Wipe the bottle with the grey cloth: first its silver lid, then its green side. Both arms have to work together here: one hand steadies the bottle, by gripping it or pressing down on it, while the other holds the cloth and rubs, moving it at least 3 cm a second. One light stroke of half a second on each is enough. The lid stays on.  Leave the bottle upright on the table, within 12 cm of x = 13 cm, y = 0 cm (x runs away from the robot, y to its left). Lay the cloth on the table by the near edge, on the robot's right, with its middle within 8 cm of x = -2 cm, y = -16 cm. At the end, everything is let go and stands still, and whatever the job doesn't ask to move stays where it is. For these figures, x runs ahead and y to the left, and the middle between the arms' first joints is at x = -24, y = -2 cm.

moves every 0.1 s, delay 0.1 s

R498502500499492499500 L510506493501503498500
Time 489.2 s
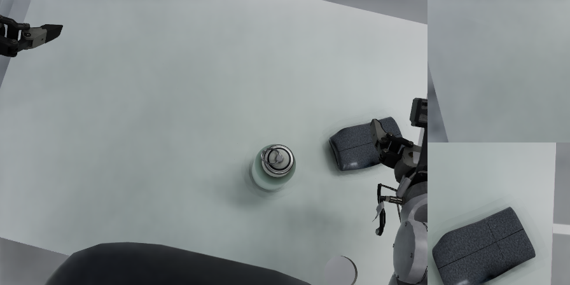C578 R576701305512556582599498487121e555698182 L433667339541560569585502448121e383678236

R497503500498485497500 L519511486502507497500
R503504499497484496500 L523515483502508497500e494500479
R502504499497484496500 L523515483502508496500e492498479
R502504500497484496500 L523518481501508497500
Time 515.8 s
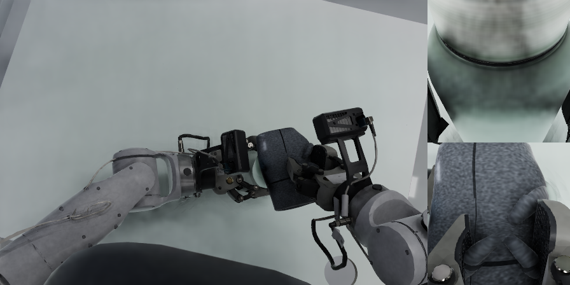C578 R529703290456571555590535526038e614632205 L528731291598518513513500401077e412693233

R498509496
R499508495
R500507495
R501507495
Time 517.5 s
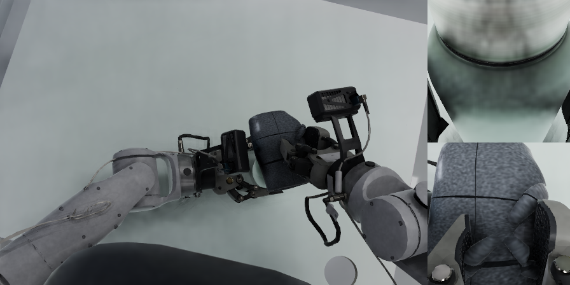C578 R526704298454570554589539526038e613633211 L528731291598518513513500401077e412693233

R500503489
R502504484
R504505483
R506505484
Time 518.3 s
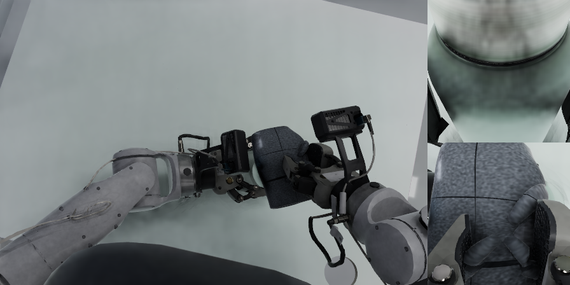C578 R529704290454570555589539526038e614633203 L528731291598518513513500401077e412693233

R531498498496500508490
R538497506497503508490
R537501508498503508490
R537505509498502508490
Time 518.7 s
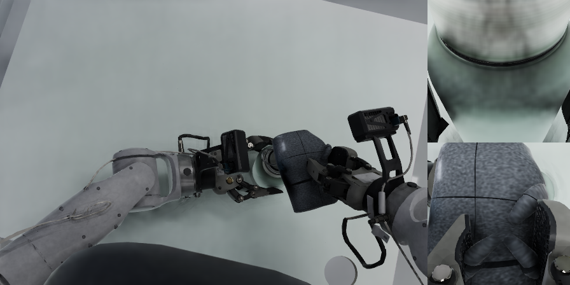C578 R540702290444565551582551525038e616633195 L528731291598518513513500401077e412693233

R537509509497503507490
R529520507496502509490e499510501
R522530505496502510490e498514509
R516533502496502509490
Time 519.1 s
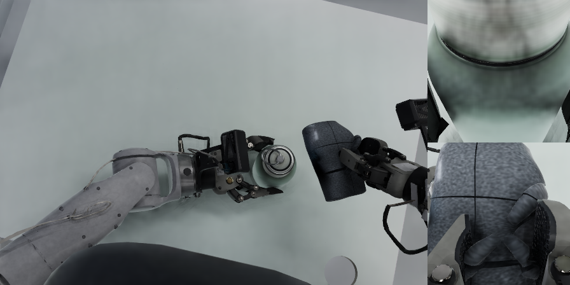C578 R551707294436558551575563521038e615635195 L528731291598518513513500401077e412693233

R507534501496501508490
R501539500496500508490
R499539498496500507490
R496535497497501506490
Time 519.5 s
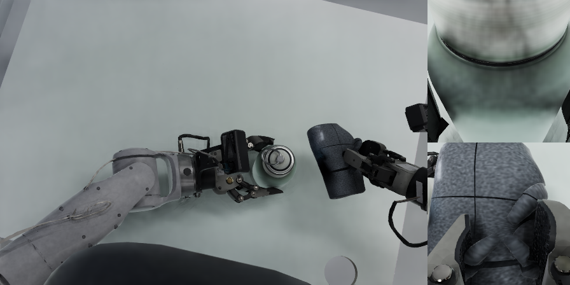C578 R553720295430552549567572518038e614640201 L528731291598518513513500401077e412693233

R493529497497500505490
R492525496497500505490
R494519497498500504490
R496514496
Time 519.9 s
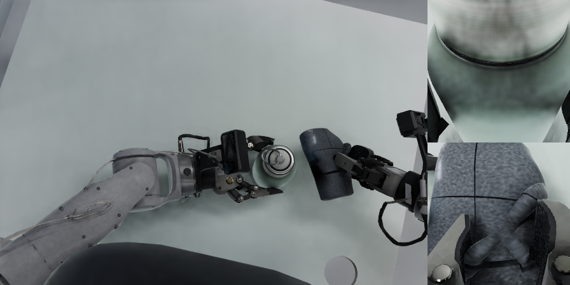C578 R551728295427548549561577517038e612645206 L528731291598518513513500401077e412693233

R494508496
R492505496499500501490
R491505495498499502490e499507498
R492505495e499507498
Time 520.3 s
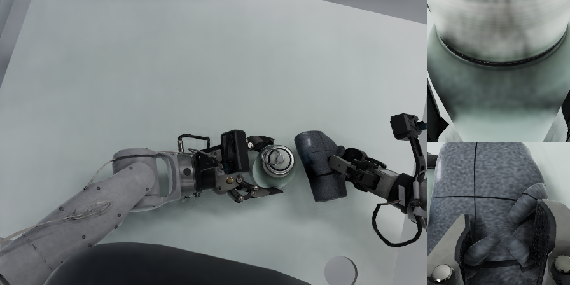C578 R548730294426547548560579516038e611646207 L528731291598518513513500401077e412693233

R493504497499500501490
R492504496499500501490
R493503497
R495502497
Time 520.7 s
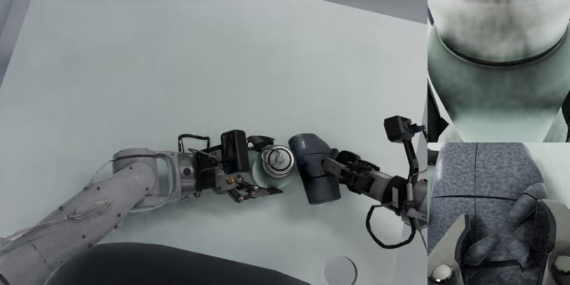C578 R547731294426546548559579515038e611648207 L528731291598518513513500401077e412693233

R496502497
R496501497
R496501497
R496501498
R496501498
R497501498
R497501498
R497501498
R496500504
R496499509
R495498512
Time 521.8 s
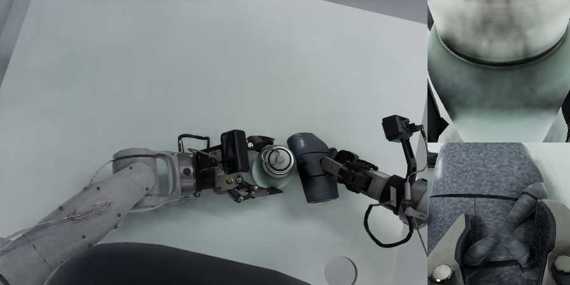C578 R546731295426547548559579514038e610649208 L528731291598518513513500401077e412693233

R495498513
R495499514
R495501514
R496504513
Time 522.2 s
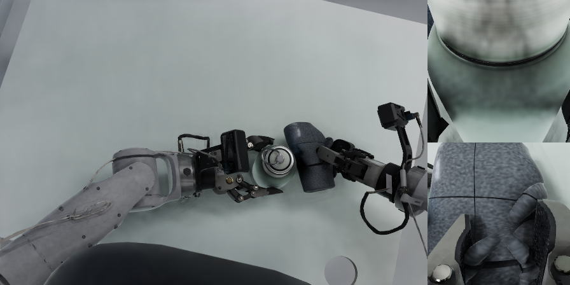C578 R544731301425546548559580515038e609650212 L528731291598518513513500401077e412693233

R497506511
R500506500
R502505491
R504504486
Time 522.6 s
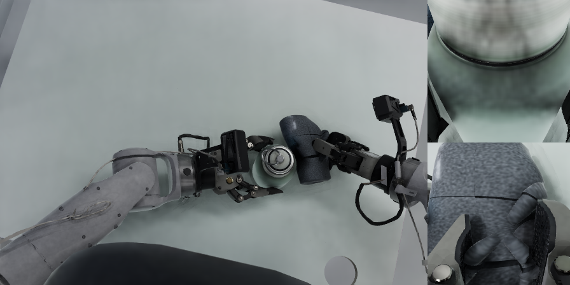C578 R544732302425546548559580515038e608651214 L528731291598518513513500401077e412693233

R504504484
R504502483
R504500482
R503499482
